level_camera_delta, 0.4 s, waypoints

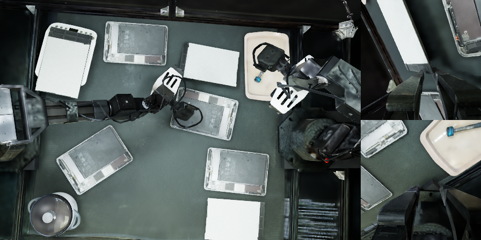R 307 676 119, 1 100 0, 65 0 76, 26. L 39 807 206, 48 67 57, -44 74 -51, 11. Camera 840, 6 100 7, 100 -6 0

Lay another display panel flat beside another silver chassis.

R500501499500501500501 L498505497498501501494
